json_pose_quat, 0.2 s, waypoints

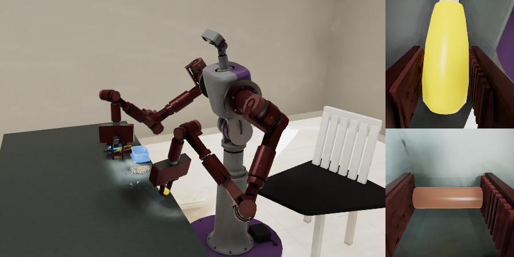R 556 -126 14, 3 14 -99, 96 -28 -1, 39. L 422 275 15, 14 -32 -94, -92 -39 0, 25. Base. Camera 762 1707 820, -29 -89 -34, -95 31 0
{"right": {"position": [0.556, -0.126, 0.014], "rotation": [0.045, -0.797, -0.600, -0.055], "gripper": 0.039}, "left": {"position": [0.422, 0.275, 0.015], "rotation": [0.098, 0.821, -0.542, 0.148], "gripper": 0.025}, "base": [0.000, 0.000, 0.000]}

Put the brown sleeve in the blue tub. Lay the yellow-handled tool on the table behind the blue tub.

{"right": {"gripper": 0.027}, "left": {"rotation": [0.098, 0.820, -0.543, 0.148], "gripper": 0.013}}
